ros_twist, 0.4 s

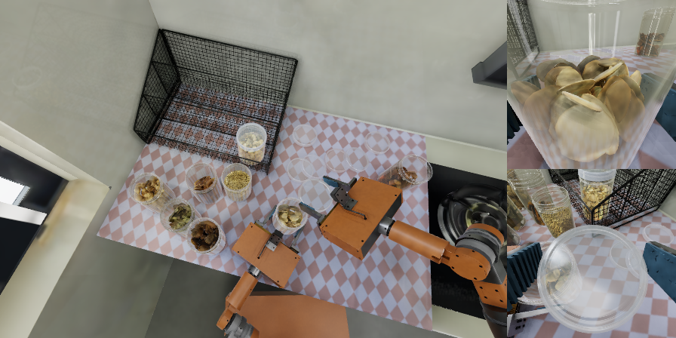R 568 -2 157, 57 58 -58, 71 -70 -1, 85. L 531 56 37, 81 -58 -11, -58 -81 0, 82. Camera 406 163 704, 39 -2 -92, -2 -100 1

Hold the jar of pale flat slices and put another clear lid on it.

right_twist: {linear: {x: -0.075, y: 0.112, z: -0.014}, angular: {x: -0.13, y: 0.08, z: 0.14}}
right_gripper: {position: 0.079}
left_twist: {linear: {x: 0.000, y: 0.000, z: 0.000}, angular: {x: 0.00, y: 0.00, z: 0.00}}
left_gripper: {position: 0.077}
